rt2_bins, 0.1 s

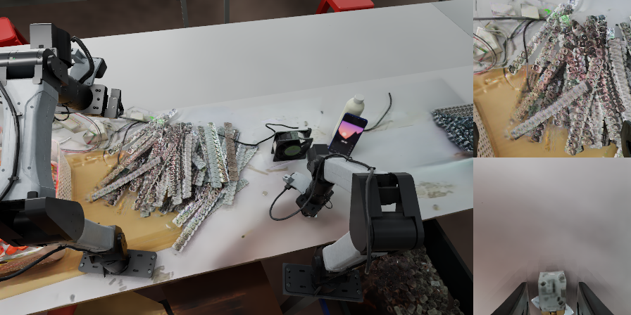R 211 -253 15, -1 0 -100, 77 -64 -1, 35. L 280 321 323, 49 0 -87, 0 -100 0, 98. Camera -192 -39 842, 57 3 -82, 8 -100 3

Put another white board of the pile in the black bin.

0 129 128 128 128 128 128 229 128 128 128 128 128 128 0
